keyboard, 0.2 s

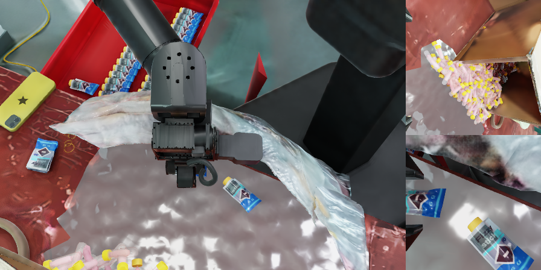R -30 777 357, -1 98 19, -1 19 -98, 56. L 322 547 22, -79 57 -20, -25 -1 97, 105. Camera 802, 0 87 49, 100 0 0

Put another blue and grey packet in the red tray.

R> a1 x40
